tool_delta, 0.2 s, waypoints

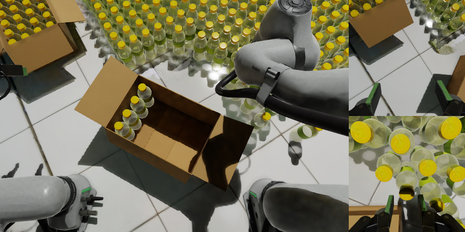R 243 728 359, 0 100 0, 89 0 -46, 45. L -486 555 297, 3 90 44, 100 -4 1, 90. Camera 925, -3 96 28, 100 3 0

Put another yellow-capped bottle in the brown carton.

R500501505500499500501
